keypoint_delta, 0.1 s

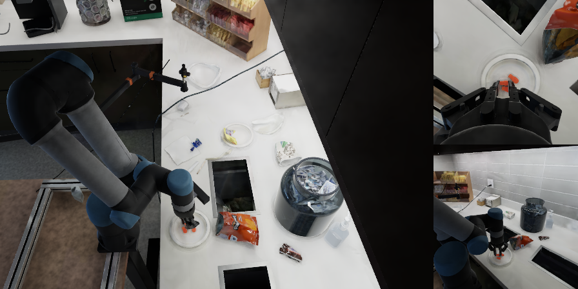R -104 1098 527, 0 100 0, 67 0 -74, 21. Camera 1128, 1 77 64, 100 -1 0

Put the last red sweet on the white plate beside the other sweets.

R500500500509501489489501511
